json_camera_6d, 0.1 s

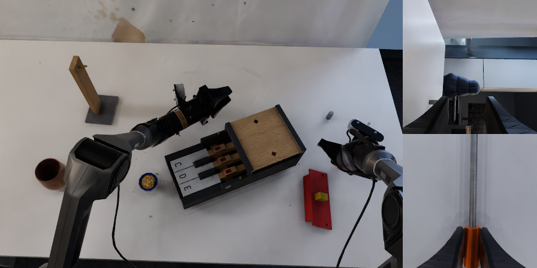R 390 77 907, 24 18 95, 78 56 -30, 14. L 66 -107 907, 86 -46 24, 0 -46 -89, 33. Camera 875, 0 -46 -89
{"right": {"position": [0.390, 0.077, 0.907], "rotation": [0.583, -0.813, 0.003, 0.777, 0.555, -0.297], "gripper": 0.014}, "left": {"position": [0.066, -0.107, 0.907], "rotation": [-0.518, -0.761, 0.390, 0.003, -0.458, -0.889], "gripper": 0.033}}

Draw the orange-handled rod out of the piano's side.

{"right": {"position": [0.398, 0.075, 0.914], "rotation": [0.587, -0.809, -0.021, 0.768, 0.565, -0.302], "gripper": 0.000}, "left": {"position": [0.066, -0.107, 0.907], "rotation": [-0.519, -0.761, 0.390, 0.003, -0.458, -0.889], "gripper": 0.032}}
